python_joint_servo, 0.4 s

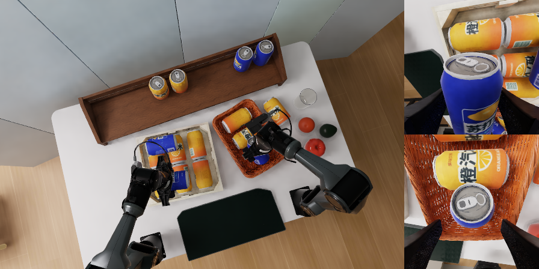R joints 29 95 -54 -2 61 15, 223 -195 114, -12 -2 -99, 24 -97 0, 91. L joints -29 86 -53 -9 64 -110, 202 155 163, -12 -22 -97, 98 -16 -9, 66. Camera 187 45 1152, 14 -4 -99, -28 -96 0
right.servo_j([0.501, 1.656, -0.937, -0.035, 1.066, 0.263])
right.gripper.move(0.091)
left.servo_j([-0.512, 1.502, -0.925, -0.159, 1.112, -1.928])
left.gripper.move(0.066)

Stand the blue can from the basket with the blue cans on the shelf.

right.servo_j([0.504, 1.767, -0.866, -0.058, 0.883, 0.282])
right.gripper.move(0.092)
left.servo_j([-0.561, 1.687, -1.140, -0.378, 0.857, -1.455])
left.gripper.move(0.025)
